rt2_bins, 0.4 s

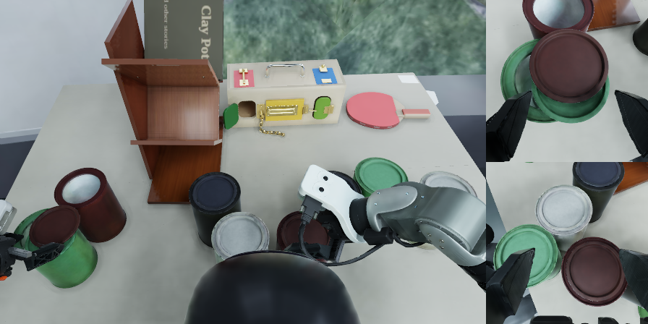R 270 -59 212, 27 66 -70, 92 -39 -1, 80. L 265 377 166, 68 -19 -71, -24 -97 4, 80. Camera 7 7 674, 65 4 -76, 3 -100 -3

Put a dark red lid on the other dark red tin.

0 128 128 128 128 128 128 0 128 128 128 128 128 128 1
